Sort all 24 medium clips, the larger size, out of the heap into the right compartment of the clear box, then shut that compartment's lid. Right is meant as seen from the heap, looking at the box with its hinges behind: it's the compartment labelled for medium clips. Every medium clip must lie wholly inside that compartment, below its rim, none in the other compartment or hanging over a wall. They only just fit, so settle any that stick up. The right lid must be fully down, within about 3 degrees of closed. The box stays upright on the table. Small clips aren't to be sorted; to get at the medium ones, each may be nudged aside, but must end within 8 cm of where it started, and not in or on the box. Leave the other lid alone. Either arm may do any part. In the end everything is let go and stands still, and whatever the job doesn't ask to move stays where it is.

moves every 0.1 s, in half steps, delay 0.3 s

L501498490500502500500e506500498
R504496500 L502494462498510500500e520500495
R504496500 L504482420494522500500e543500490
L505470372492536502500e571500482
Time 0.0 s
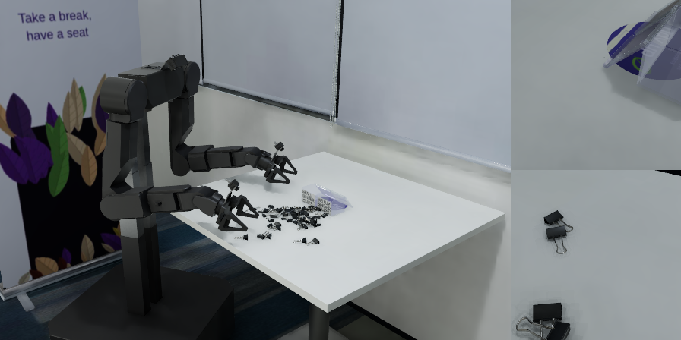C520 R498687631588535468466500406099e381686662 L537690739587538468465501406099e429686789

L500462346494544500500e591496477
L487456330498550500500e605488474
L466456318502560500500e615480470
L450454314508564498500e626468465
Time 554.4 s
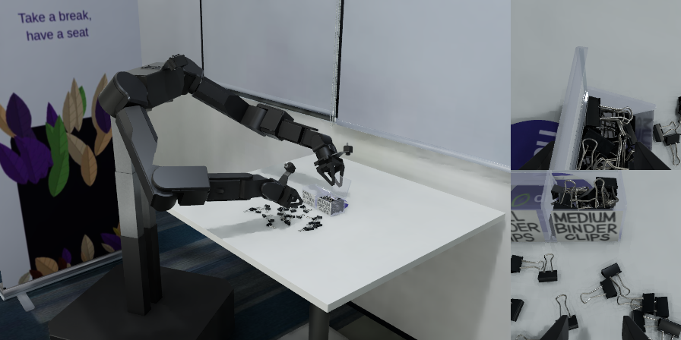C520 R537684667573551546554498416029e434644610 L571683695525574437431469435035e509635784

L491490488529516486500
L485492485526514493500
L479492473522514497500
L474494467516512499500
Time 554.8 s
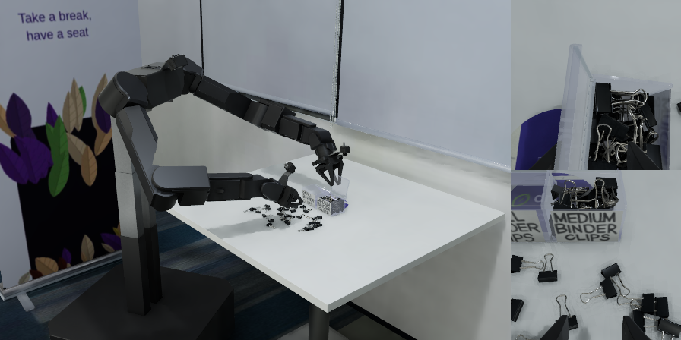C520 R537684667573551546554498416029e434644610 L571681696528582451423489437035e512630782

L476498467510508501500
L479502473508504504511
L481504475506502504511
L481504475506502502506
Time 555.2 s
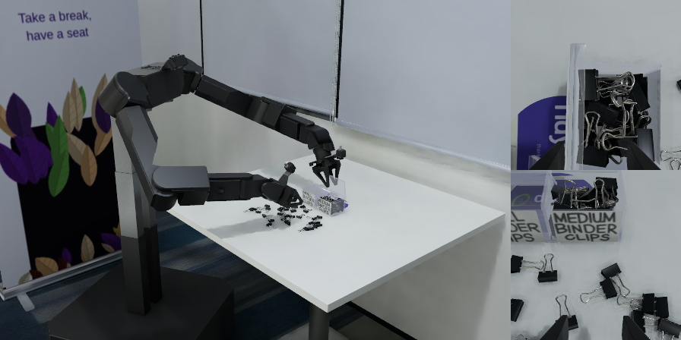C520 R537684667573551546554498416029e434644610 L567682694525589462418498442035e513627777

L479506477506502502500
L477504475504502502500
L474504471504502502500
L474474497498502498500
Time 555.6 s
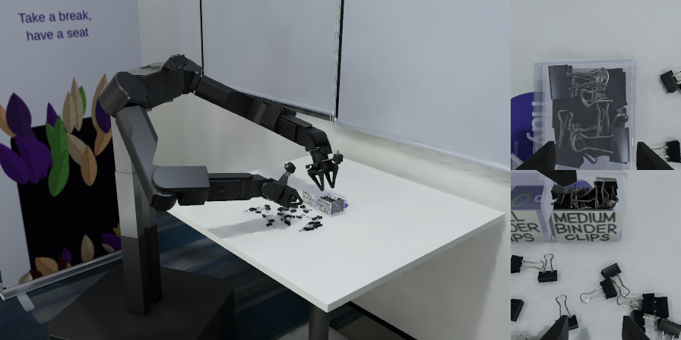C520 R537684667573551546554498416029e434644610 L564684691522592467418499442045e514627774

L473442521492504494500
L478448539488504493500
L488474541490500493500
L479496525492500496500
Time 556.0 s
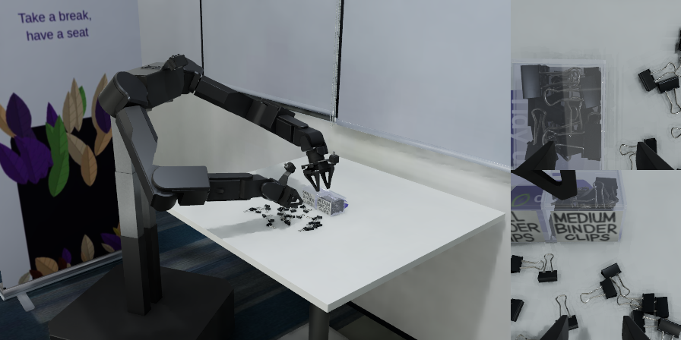C520 R537684667573551546554498416029e434644610 L559681689522592468418500443045e513627774

L479498515492502498500
L489490511494502498500
L497490514494500496500
L497492516494498496500
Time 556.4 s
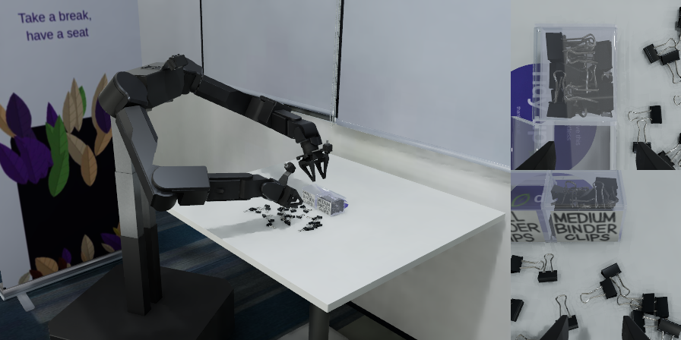C520 R537684667573551546554498416029e434644610 L556677697526589463418500443045e512628786

L493498516
L493496512
L497494510496500498500
L500494506
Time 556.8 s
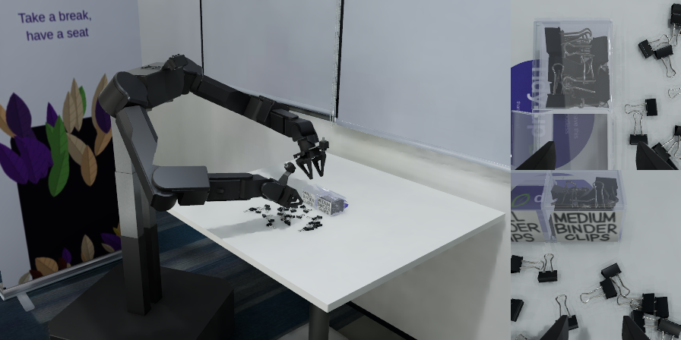C520 R537684667573551546554498416029e434644610 L554675700527588460417500444045e511628791

L502500504
L502498500
hold
hold
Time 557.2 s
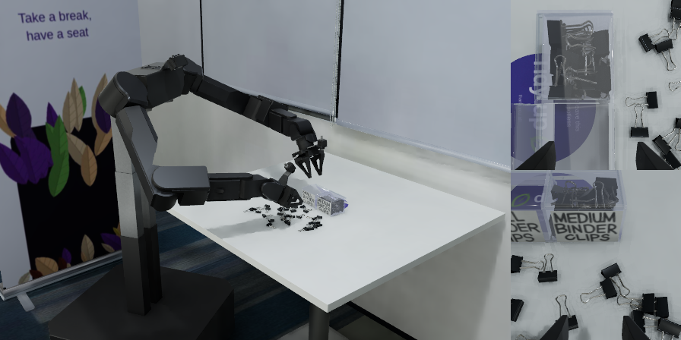C520 R537684667573551546554498416029e434644610 L554675701528587459417500444045e510629793

hold
hold
hold
hold
hold
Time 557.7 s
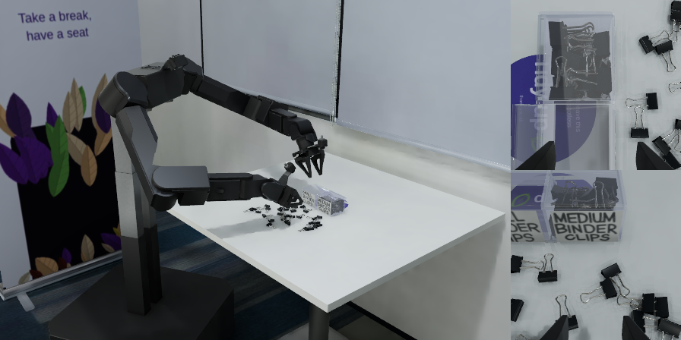C520 R537684667573551546554498416029e434644610 L554674701528587459418499443045e510629793

hold
hold
hold
hold
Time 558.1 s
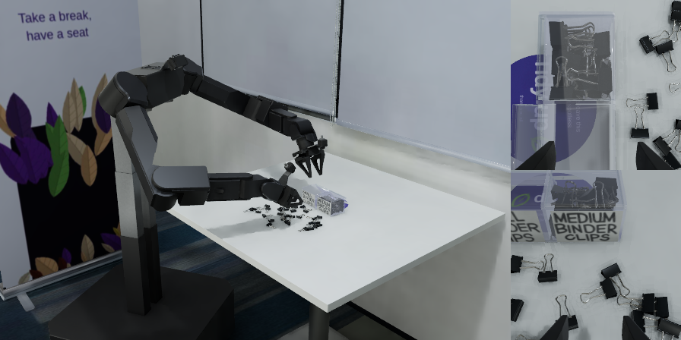C520 R537684667573551546554498416029e434644610 L554674701528587459418499443045e510629793

done
